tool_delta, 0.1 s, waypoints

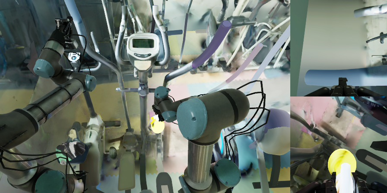R 78 1076 550, 0 100 0, 51 0 -86, 32. L -377 487 794, 17 -15 97, 2 99 15, 1. Camera 2043, -1 83 56, 100 1 0

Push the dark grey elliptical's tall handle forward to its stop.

R500500500500500500468 L495494504500500500499
